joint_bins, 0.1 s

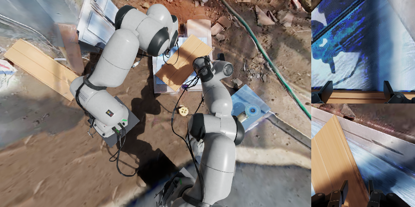R joints 34 80 0 -55 48 160 13, 711 180 147, 29 48 -83, -28 -78 -55, 40. L joints 6 54 6 -102 -22 161 -67, 637 436 129, 12 -2 -99, 99 11 12, 90. Camera 63 17 1199, 17 17 -97, 72 -69 0

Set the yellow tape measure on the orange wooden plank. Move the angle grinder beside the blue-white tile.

124 117 130 114 131 130 122 114 128 120 126 118 132 130 143 254
